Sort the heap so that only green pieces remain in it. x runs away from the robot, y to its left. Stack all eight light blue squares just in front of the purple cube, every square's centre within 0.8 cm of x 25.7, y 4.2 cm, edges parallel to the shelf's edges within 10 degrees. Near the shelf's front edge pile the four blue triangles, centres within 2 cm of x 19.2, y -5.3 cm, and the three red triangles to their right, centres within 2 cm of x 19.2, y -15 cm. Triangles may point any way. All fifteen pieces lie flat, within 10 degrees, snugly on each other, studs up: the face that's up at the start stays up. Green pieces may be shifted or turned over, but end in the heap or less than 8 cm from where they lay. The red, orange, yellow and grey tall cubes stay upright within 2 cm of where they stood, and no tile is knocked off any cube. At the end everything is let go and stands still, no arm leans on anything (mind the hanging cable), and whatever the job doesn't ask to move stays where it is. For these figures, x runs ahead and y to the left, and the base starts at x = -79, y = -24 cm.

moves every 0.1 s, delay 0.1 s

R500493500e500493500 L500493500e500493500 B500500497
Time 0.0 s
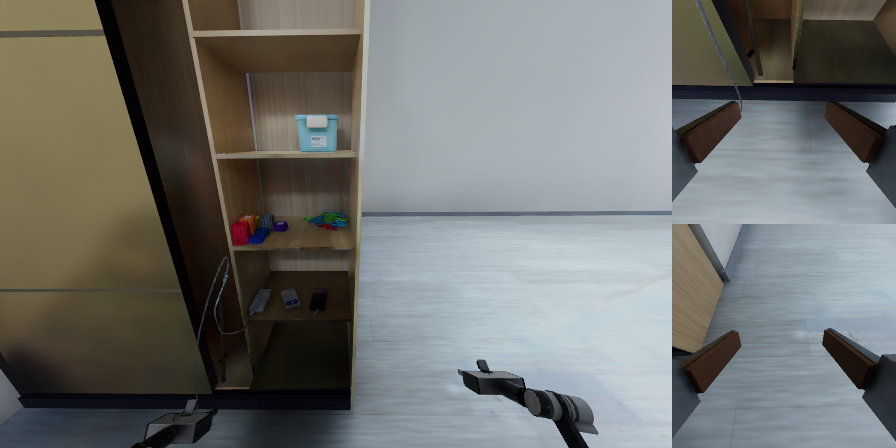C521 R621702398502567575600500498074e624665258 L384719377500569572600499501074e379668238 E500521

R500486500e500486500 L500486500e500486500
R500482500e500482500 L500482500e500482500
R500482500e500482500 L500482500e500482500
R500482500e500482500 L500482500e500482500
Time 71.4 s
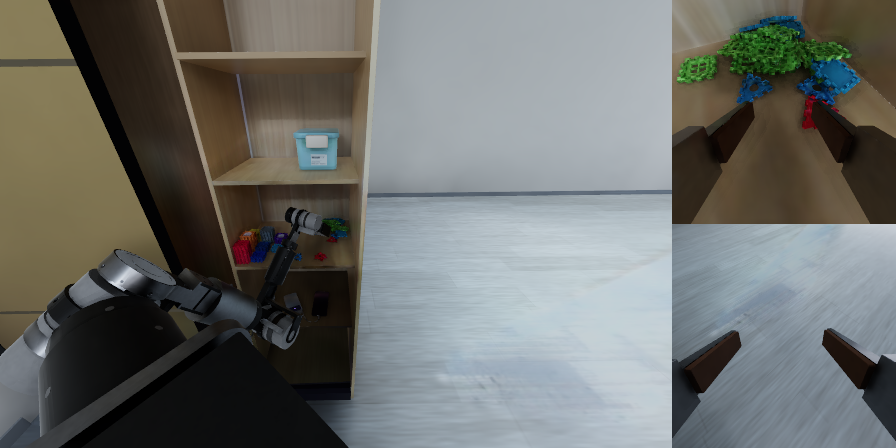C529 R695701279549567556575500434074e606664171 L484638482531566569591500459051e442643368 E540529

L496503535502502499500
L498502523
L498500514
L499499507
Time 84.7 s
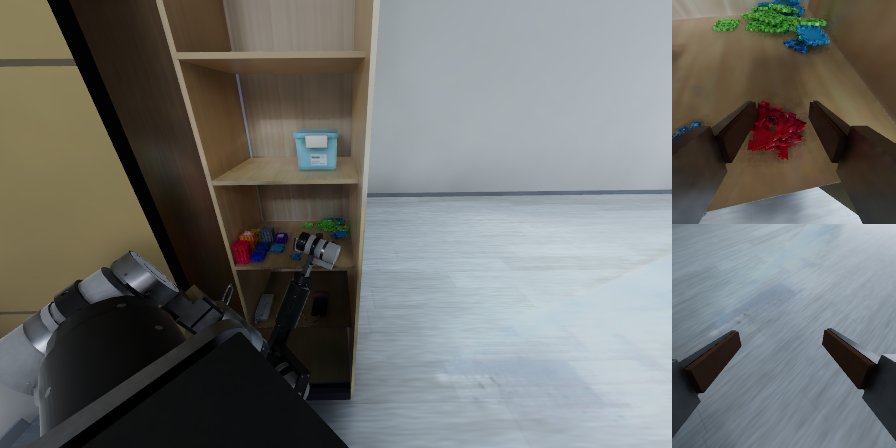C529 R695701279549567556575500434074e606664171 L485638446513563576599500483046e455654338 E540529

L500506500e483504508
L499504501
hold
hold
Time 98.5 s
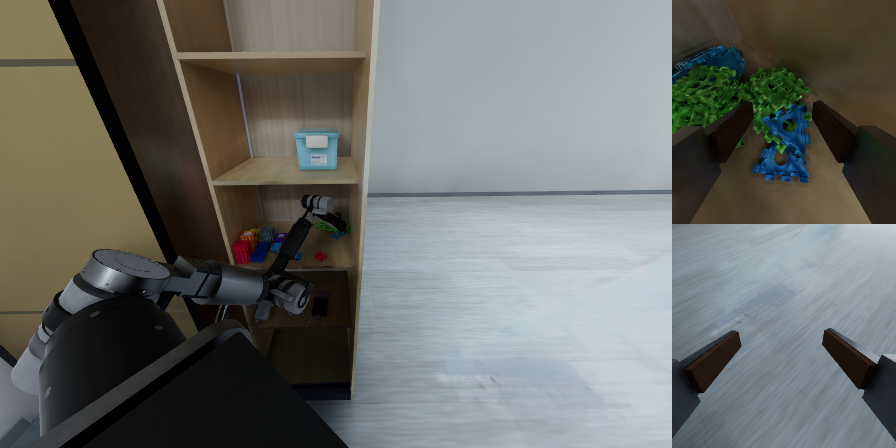C529 R695701279549567556575500434074e606664171 L506640492544572553572506431052e449626381 E540529

L499503500
L500502500
hold
L500501500501500500474
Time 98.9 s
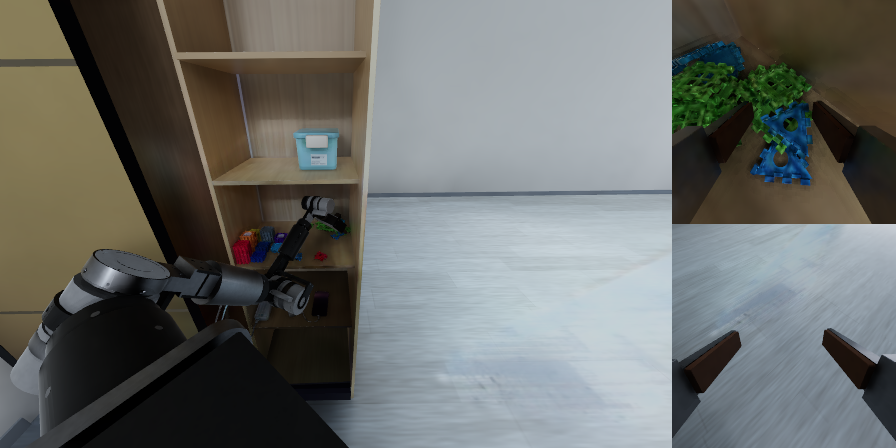C529 R695701279549567556575500434074e606664171 L506641492544572553572506431052e449627381 E540529

L500501500501500500474
L500500499500500501487
L500500500500500501487
L500500500500500500487
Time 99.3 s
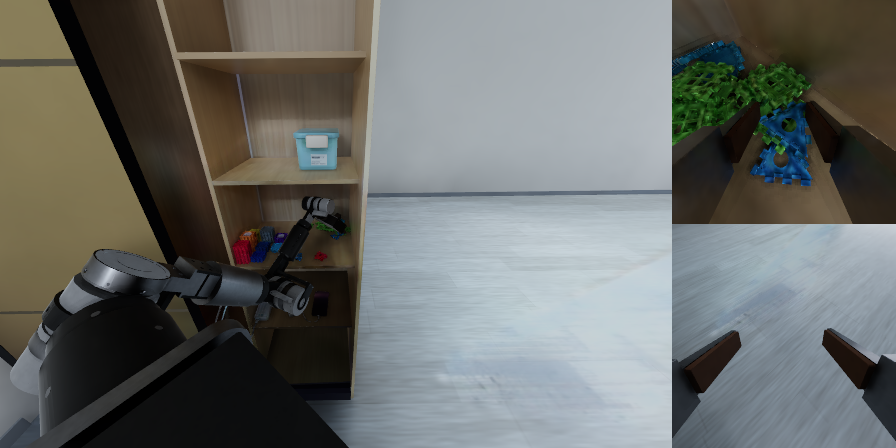C529 R695701279549567556575500434074e606664171 L506641492544572554572507431040e449627381 E540529

hold
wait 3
L500497500
L500494500
L500492500
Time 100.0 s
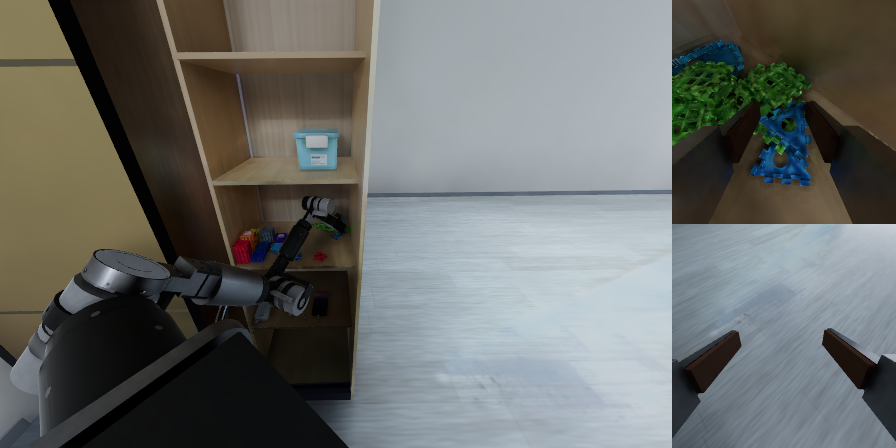C529 R695701279549567556575500434074e606664171 L506641492544572554572507431040e449627381 E540529

L500492500
L496488496
L491483492
L482488483499501499490
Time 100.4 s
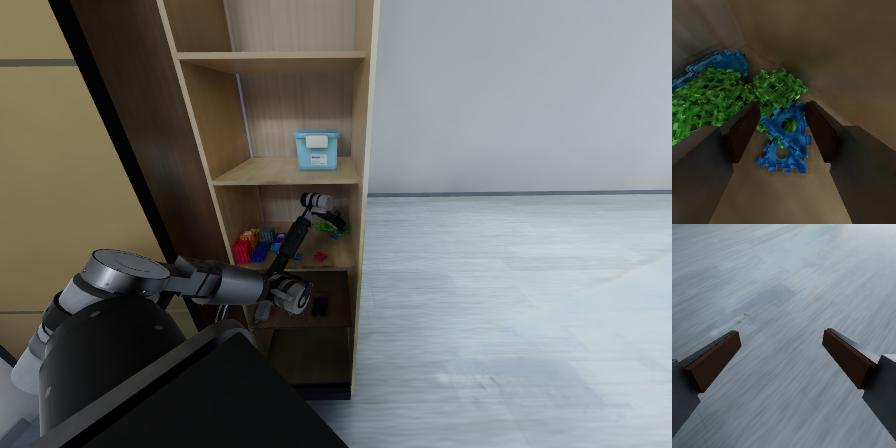C529 R695701279549567556575500434074e606664171 L505636490544572554572507431040e449627381 E540529

L473493474
L474496476500502499490
L478498479
L484498486499501500490
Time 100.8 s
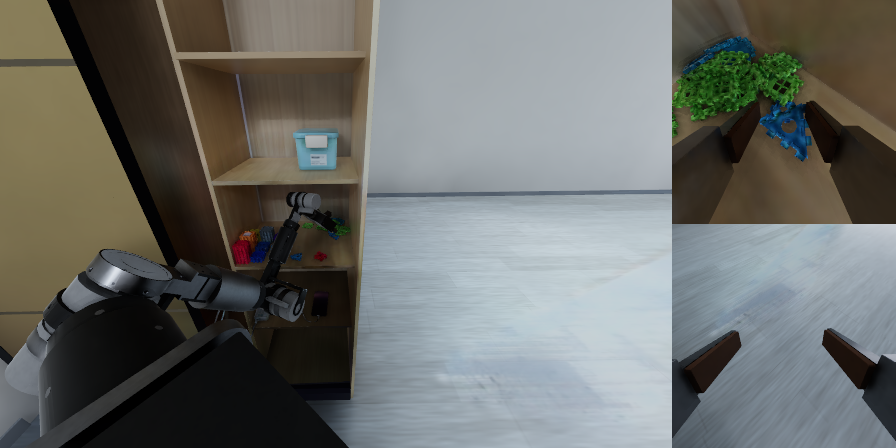C529 R695701279549567556575500434074e606664171 L494633480546572552571505430040e445632378 E540529

L491498491
L496499496
hold
hold
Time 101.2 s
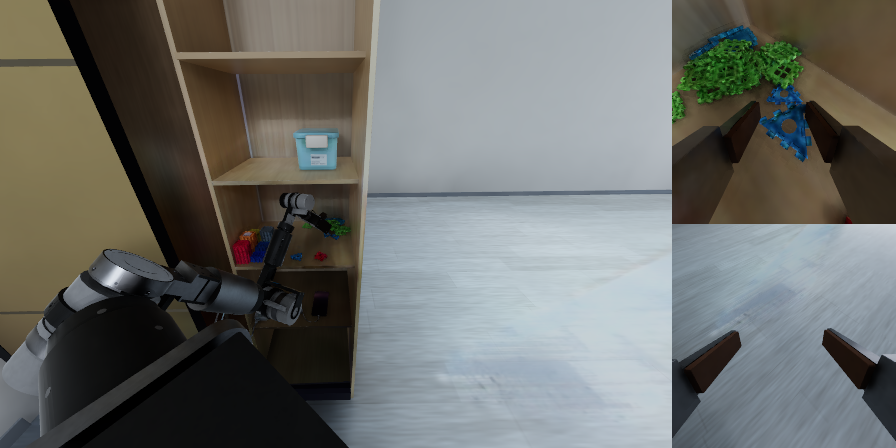C529 R695701279549567556575500434074e606664171 L491633477546573551570505429040e443634377 E540529

hold
L496500496
L491500492500501499490
L481503482
L473504474499502500490
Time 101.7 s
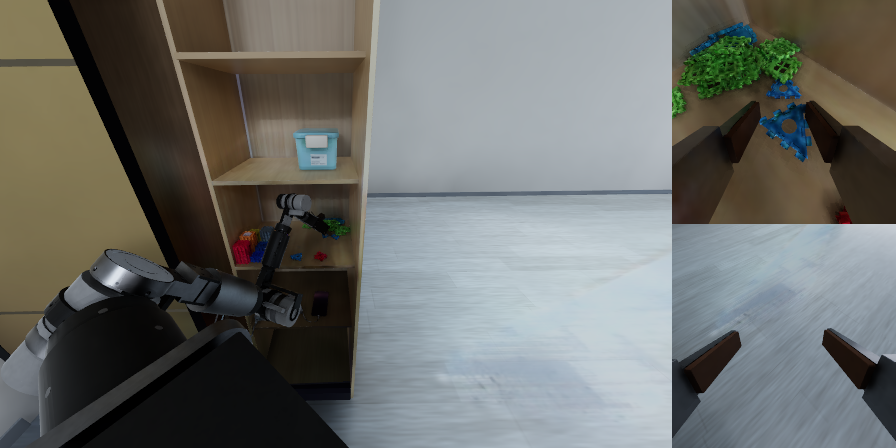C529 R695701279549567556575500434074e606664171 L488633474547572550570504428040e441636375 E540529

L469505470498503499490
L467505469
L467506469499502500490
L467506469499503500490
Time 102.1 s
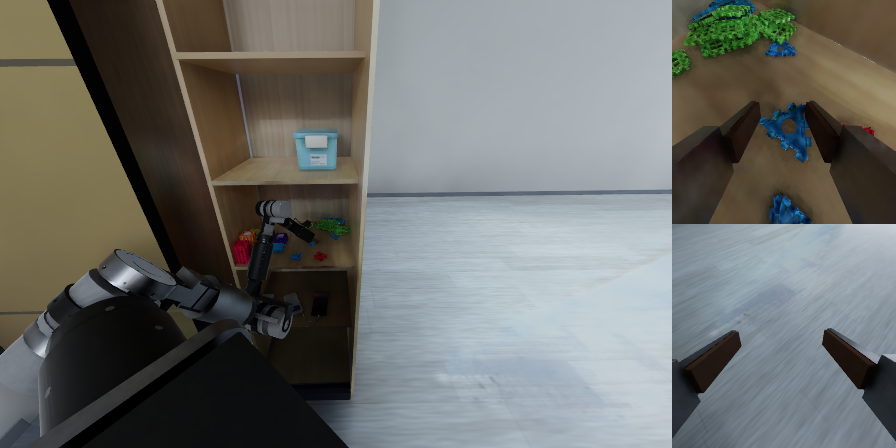C529 R695701279549567556575500434074e606664171 L474636460550573547567502426040e434644369 E540529

L470505472499502499490
L474505475
L482503483500501500490
L490501491
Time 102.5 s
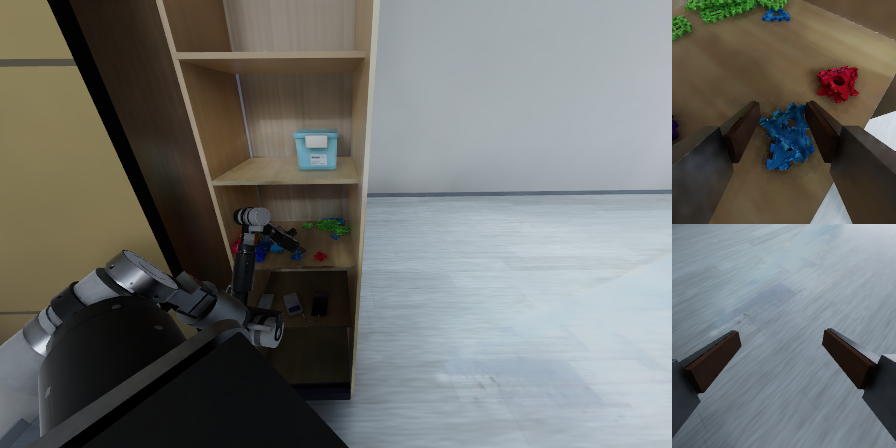C529 R695701280549567556575500434074e606664171 L462638449552573545565500424040e428649363 E540529

L495504496e508501496
L499507499e511501495
L501505500
L500503500
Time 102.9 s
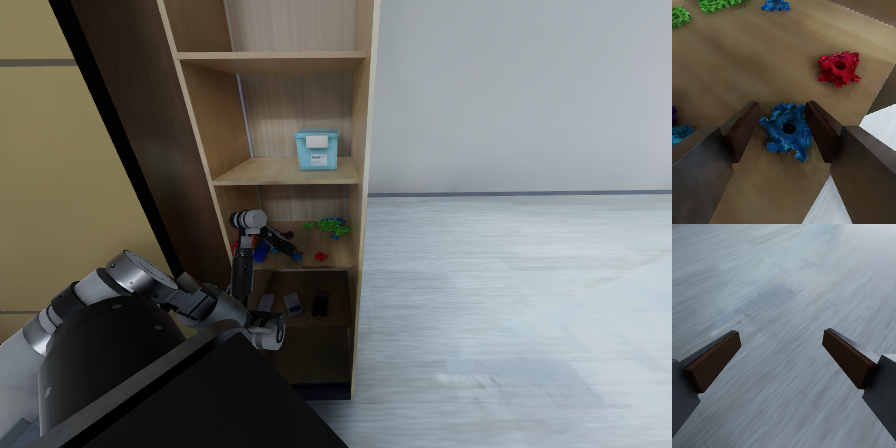C529 R695701279549567556575500434074e606664171 L460640447552573544565500424040e429650361 E540529

hold
Le505498500
Le505498501
hold
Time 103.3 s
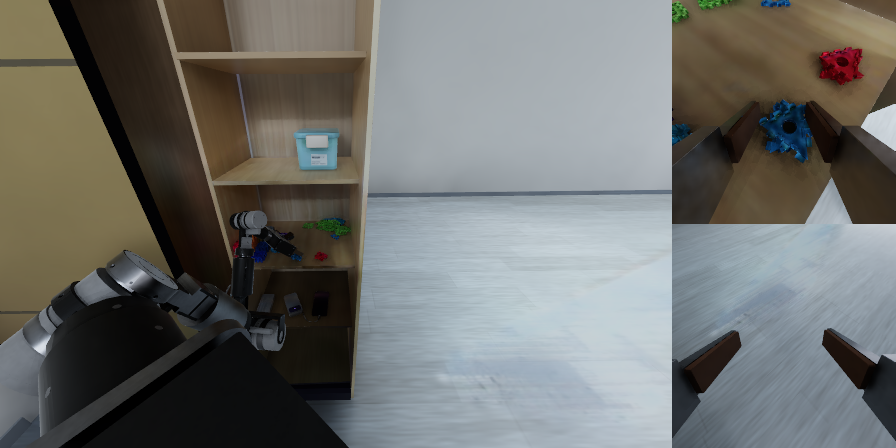C529 R695701279549567556575500434074e606664171 L460641447552573544565500424040e430650361 E540529

hold
hold
L500500500499500500514
L500500500500500500505
hold
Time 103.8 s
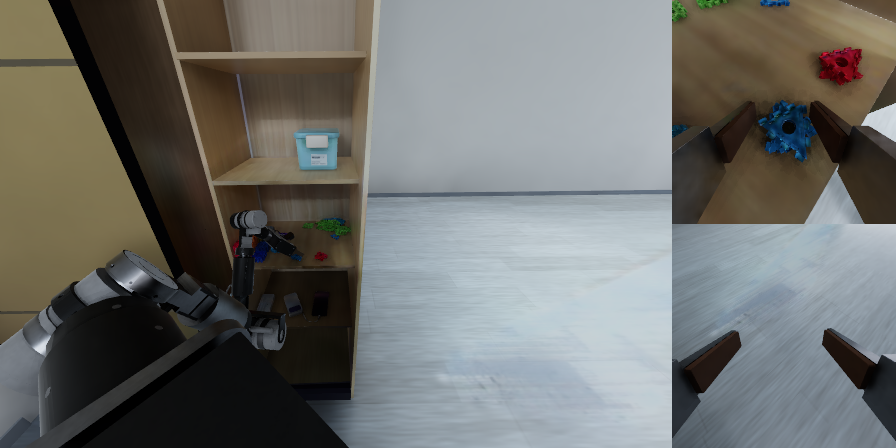C529 R695701279549567556575500434074e606664171 L460641447552573544565500424047e430650361 E540529

hold
hold
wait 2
L500495500
L500491500
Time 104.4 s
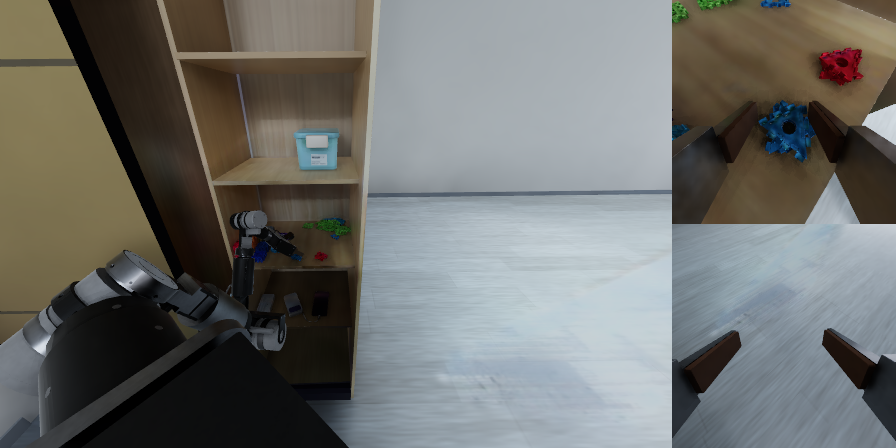C529 R695701279549567556575500434074e606664171 L460640447552573544565500424044e431650361 E540529

L501491501
L501492502
L515494514500504498500e513489511
L530496526501508497500e515485515
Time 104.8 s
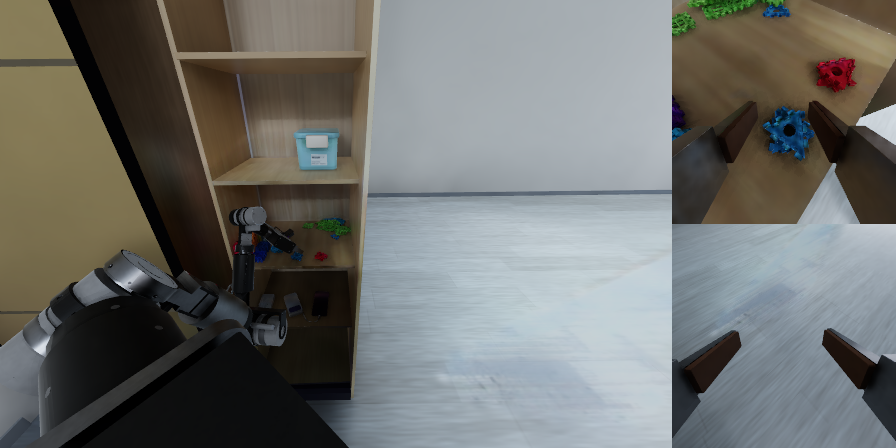C529 R695701280549567556575500434074e606664171 L461637449553573544564500423044e432648364 E540529

L537498531502510497504
L537500533502511497500
L537501533502510497500
L537501533502510497500
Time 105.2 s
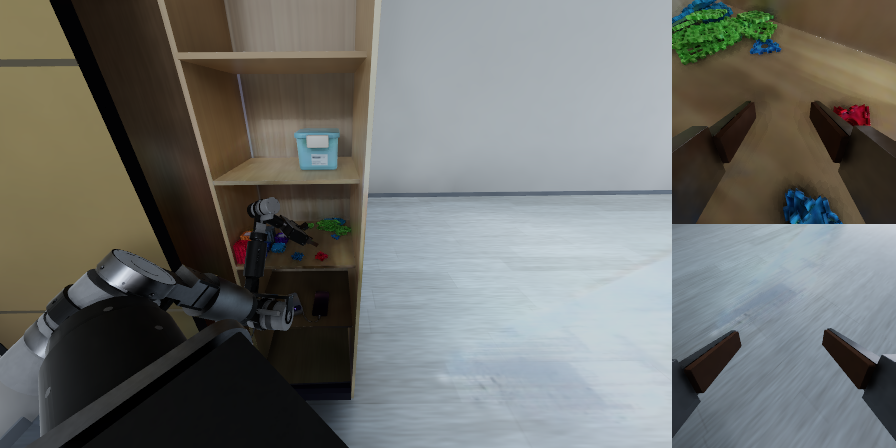C529 R695701279549567556575500434074e606664171 L477637462562569537551500414048e436640372 E540529

L538501533501511497505
L537500533501510497505
L533501530501509497500
L529500526501508497500
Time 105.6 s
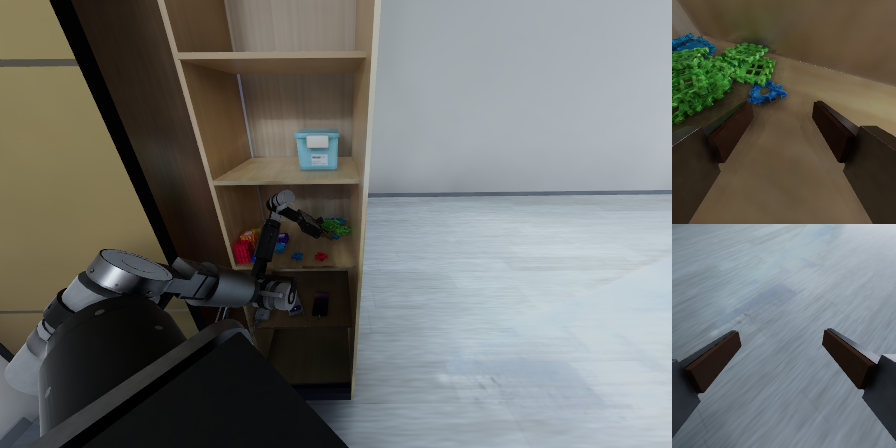C529 R695701279549567556575500434074e606664171 L494638477571565528537500407052e437630382 E540529

L520500518501505498500
L511499510500503499500
L505499504
L501498501
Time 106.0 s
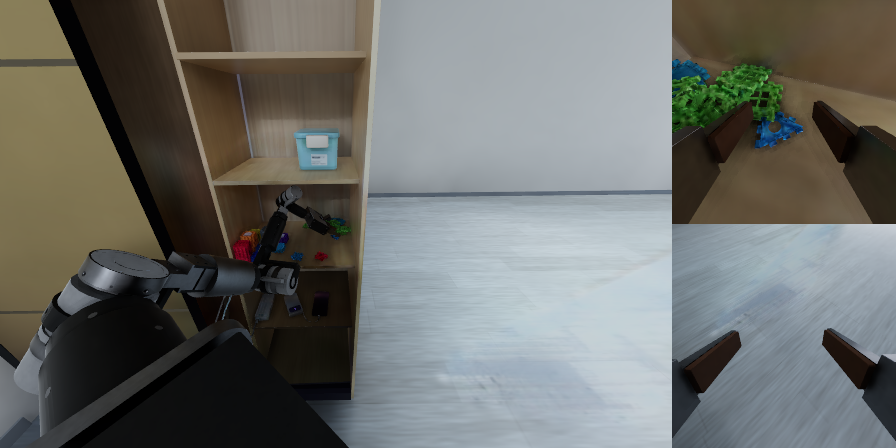C529 R695701279549567556575500434074e606664171 L501639483574563523530499405052e438622388 E540529

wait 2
L500502500
L499505500
L499506500
L500506500
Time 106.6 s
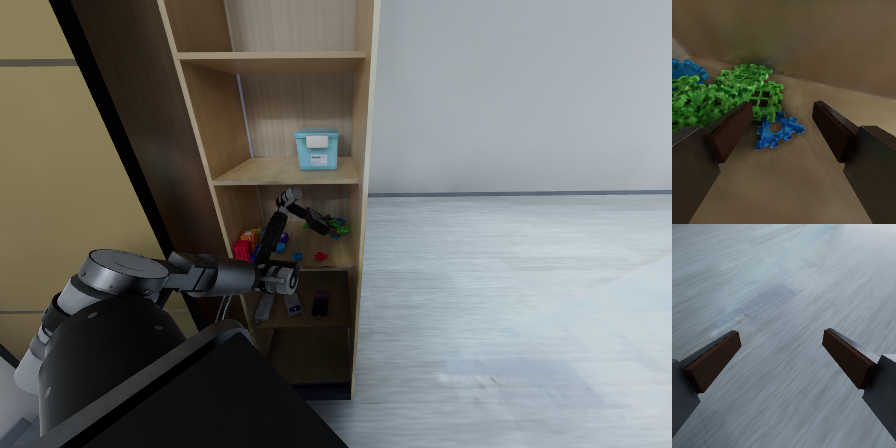C529 R695701279549567556575500434074e606664171 L501640484574563523530499405052e438622388 E540529

L500506500
L500505500
L500503499
L500503499
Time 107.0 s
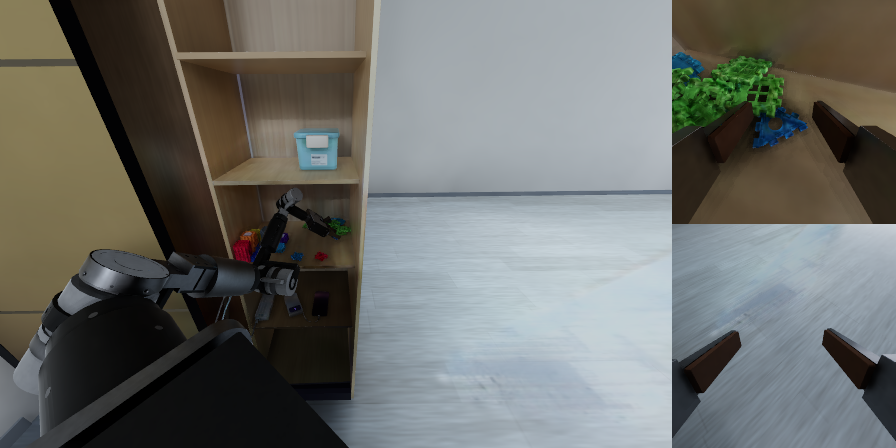C529 R695701279549567556575500434074e606664171 L501642484574563523530499405052e438623388 E540529

L500502500
L500501500
L500501500501500500476
L500500500501500500476
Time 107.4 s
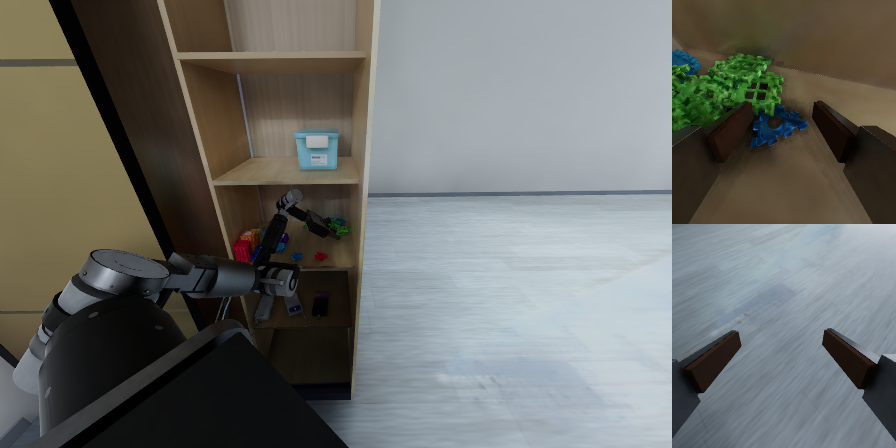C529 R695701279549567556575500434074e606664171 L501643484574563523530500405047e438623387 E540529

L500500500500500500487
L500500500500500500487
L500500500500500500487
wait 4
L493499498
L487498496
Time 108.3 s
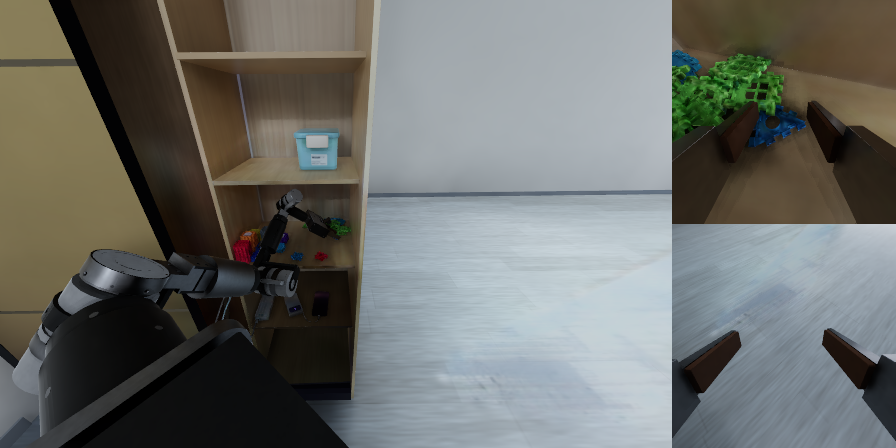C529 R695701279550567556575500434074e606664171 L501643483574563523530500404042e438624387 E540529

L492495498
L498493500
L500492500
L500493500
